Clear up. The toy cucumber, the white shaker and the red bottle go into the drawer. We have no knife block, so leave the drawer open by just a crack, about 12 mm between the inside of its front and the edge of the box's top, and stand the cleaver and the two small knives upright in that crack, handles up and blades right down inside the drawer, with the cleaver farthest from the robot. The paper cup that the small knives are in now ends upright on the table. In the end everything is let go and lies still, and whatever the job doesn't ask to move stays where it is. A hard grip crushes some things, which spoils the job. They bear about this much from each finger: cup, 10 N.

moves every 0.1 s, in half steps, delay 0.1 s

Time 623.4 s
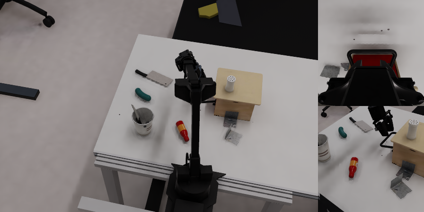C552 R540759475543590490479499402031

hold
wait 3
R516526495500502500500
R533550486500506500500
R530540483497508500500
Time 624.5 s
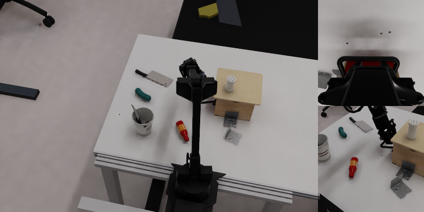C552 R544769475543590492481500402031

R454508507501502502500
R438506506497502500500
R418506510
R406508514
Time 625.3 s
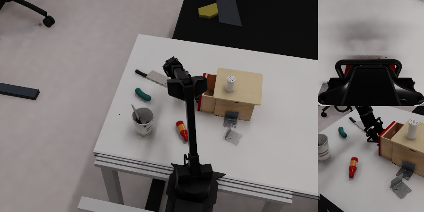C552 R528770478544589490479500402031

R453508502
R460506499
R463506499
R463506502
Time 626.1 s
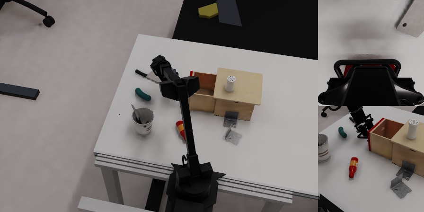C552 R518770481544589491480500402031

R472504497
R475504497
R481506495
R485504494
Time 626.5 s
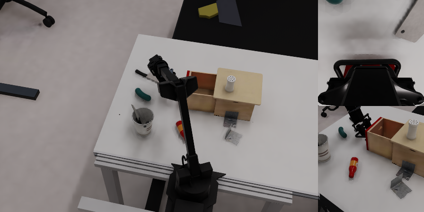C552 R515770481544589491480500402031

R488504494
R488504494
R488504494
R491506495
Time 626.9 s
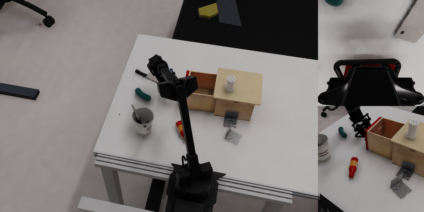C552 R515770481544590491479501402031

R492504496
R496502498
hold
hold
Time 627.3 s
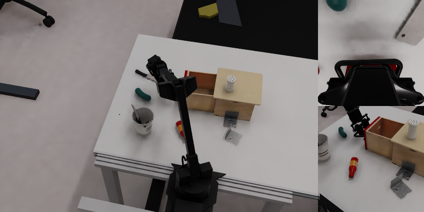C552 R514771481543590491479500402031

hold
R494460499
R490422500500504500500
R493410495503514497500
R506406488505526496500
R520422474501536494518
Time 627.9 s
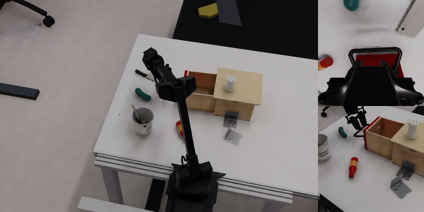C552 R511760478543589485472497404031

R532430469499540493518
R533448455495540491510
R530460442494540492500
R533476432494538492500
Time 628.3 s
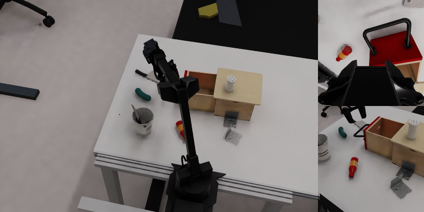C552 R512749470542586471448496414048

R533486427494538492500
R525488454498524494500
R524496463499522496500
R524508450498532494500
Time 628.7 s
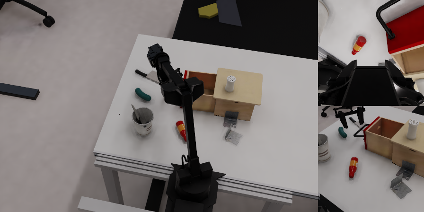C552 R515748459538583460432496427048

R526522446497538493500
R525530451497538493500
R523542461494534492500
R521544472495530494500
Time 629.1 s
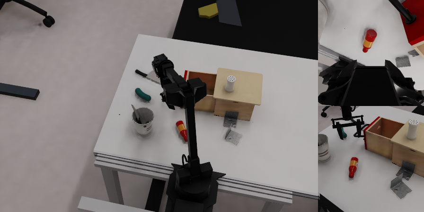C552 R517753448531579448416497445048

R519540479495524494500
R518526488496516495500
R517522489497514497500
R515522490497516497500
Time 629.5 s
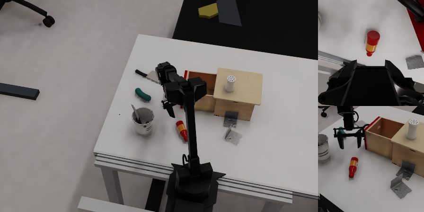C552 R518760445526577442410498457048

R517524489497514497500
R517520492499512498500
R515516493499512498500
R515514493500512497500
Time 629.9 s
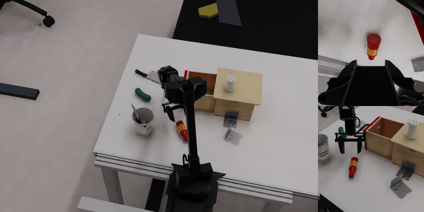C552 R518763443523576439407498463048

R515514493499510496500
R514516491497510497500
R513512494499508498500
R513506497
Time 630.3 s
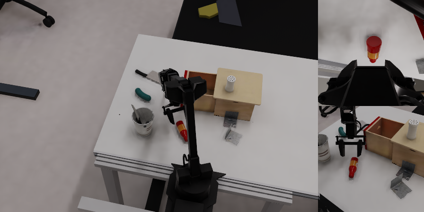C552 R519766442521575437405499468048

R514502499
R513500500
R513500500
R513500500
R510500500
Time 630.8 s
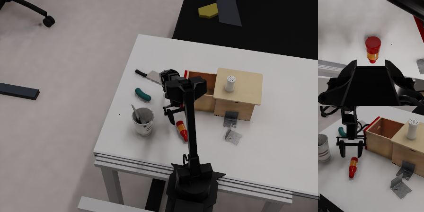C552 R519767442520575437405499469048

R507500499
R504498502
hold
hold
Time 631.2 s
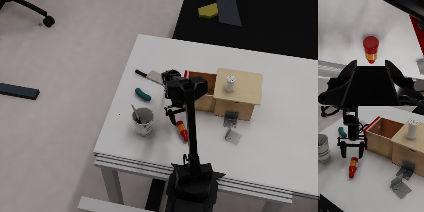C552 R520767441519575436404499470048

hold
R498516501502496499500
R495534504503494497500
R497540503
R500540497
R499530496
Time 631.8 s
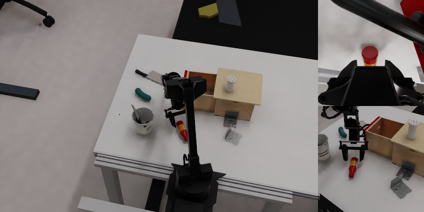C552 R520772442519576438405500470048

R497522497
R497514497
R499508498
R499504498499496498460
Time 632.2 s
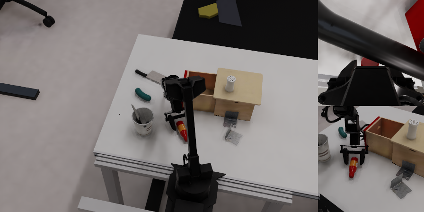C552 R520776442519576438405500470048

R497504500499496498460
R497502500500498500466
R497502500500498500473
R499502498500498500474
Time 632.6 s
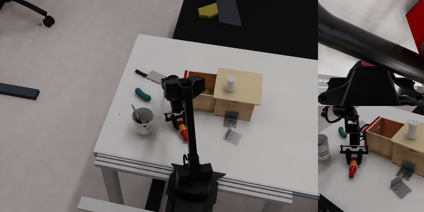C552 R520776442520576438405500470028

R499502498500498500473
R498478504
R498456507500498503490
R498438504
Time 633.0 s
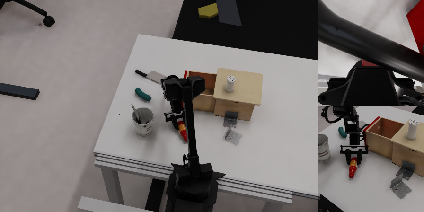C552 R520775442521575437405500469028

R499426506
R499448508
R499476508507500502490
R500490503
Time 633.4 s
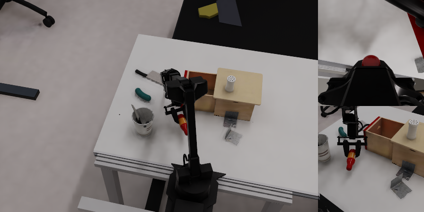C552 R520766442521575437405500469028

R500490503
R500492503
R500492503
R501494502
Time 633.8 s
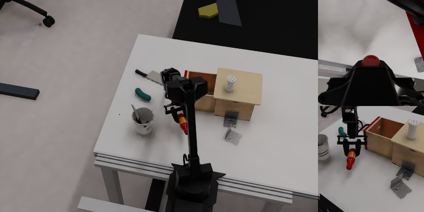C552 R520765442521576438405500469027

hold
hold
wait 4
R503490507505516496490
R509480514509532492490
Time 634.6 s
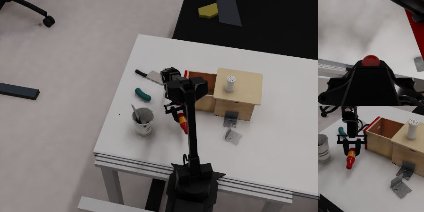C552 R520764442521576438405501469028

R514474520512540490490
R515474521512542490490
R515472521511542491490
R515472521511542491490
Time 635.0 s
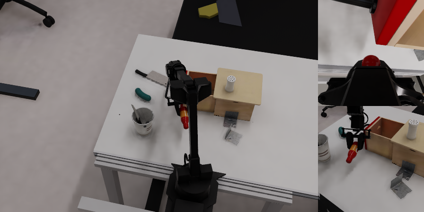C552 R522759446512579440401509493027

R515472521512540490490
R515474521512540490490
R515474521514540491490
R514472520512538493490
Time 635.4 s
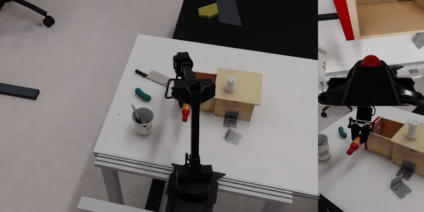C552 R524754450503584446404516521027

R514472520511538491490
R515474521512540490490
R515474521512540493490
R515474521512538493490
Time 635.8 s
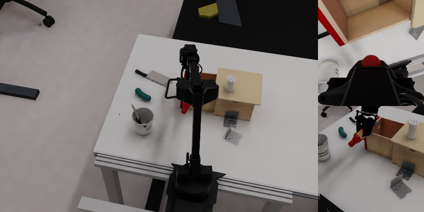C552 R527749454496588453414520546027

R516476523514538491490
R516478526515540490490
R514480527515540490490
R516482526514538491490
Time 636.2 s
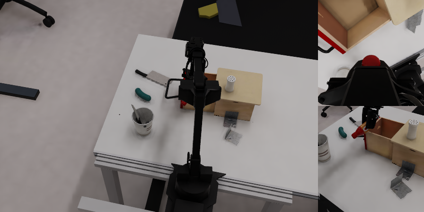C552 R529744457492592462430522568027

R518490529514538491490
R521496529512540490490
R522498531512538490490
R524500532512538490490
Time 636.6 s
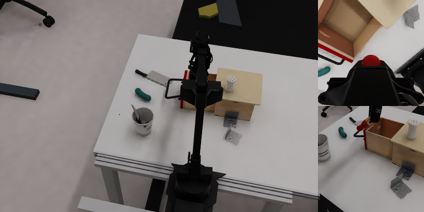C552 R532740462490596473452519586027

R524504532512538490490
R524508532512538490490
R525508534512538490490
R526508533512538490490
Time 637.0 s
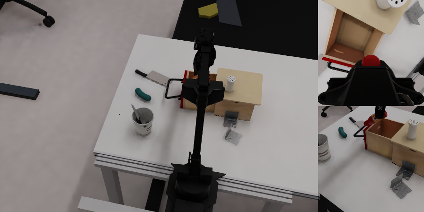C552 R535740468491598484477513596027

R526510533511538488490
R526510533511538488490
R525512534512536490490
R524514532511534491490
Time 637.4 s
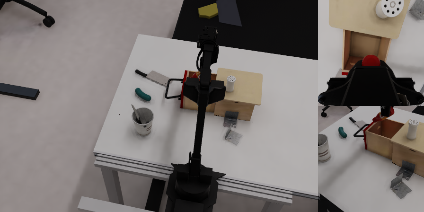C552 R539740474495600494504506600027

R519534520507526492490
R514558511503518495490
R507570502499510498490
R505572496494504499490
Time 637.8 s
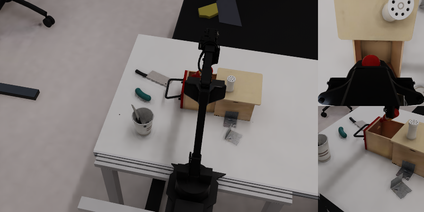C552 R542746478499600502519498598027

R502562496
R503540497
R502534496
R503534497
